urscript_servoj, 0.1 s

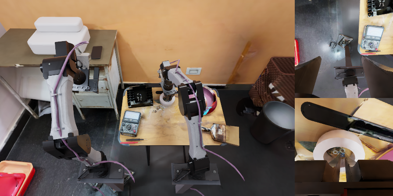R joints 15 132 107 -57 0 -2, 428 -117 19, 13 3 -99, 30 -95 1, 9. L joints 10 85 111 -88 6 11, 273 269 312, 48 -1 -88, -3 -100 -1, 87. Camera -178 -24 905, 57 4 -82, 2 -100 -3
servoj([0.2597, 2.3068, 1.8735, -0.9995, 0.0012, -0.0407]) # right
rq_move(230) # right
servoj([0.1769, 1.4843, 1.9394, -1.5318, 0.0992, 0.1866]) # left
rq_move(0) # left

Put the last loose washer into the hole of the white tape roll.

servoj([0.2598, 2.2939, 1.8713, -0.9996, 0.0005, -0.0424]) # right
rq_move(255) # right
